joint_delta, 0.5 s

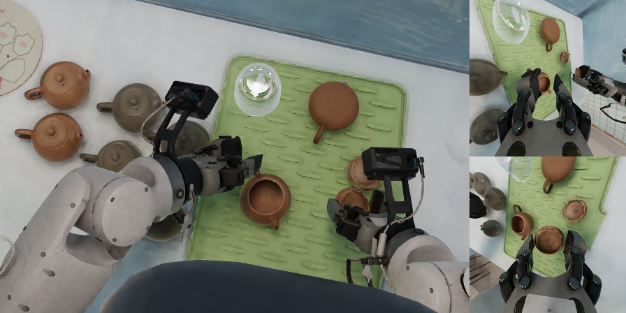R joints -71 -37 44 -123 -23 35 39, 351 -117 91, 46 41 -79, 26 -91 -32, 62. L joints 90 -77 -71 -117 44 17 -56, 375 44 127, 50 -58 -64, -15 -79 60, 23. Camera 179 18 1012, 22 5 -97, 22 -98 0

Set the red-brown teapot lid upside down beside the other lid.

R555462371521250594640493 L382501728479848716302501
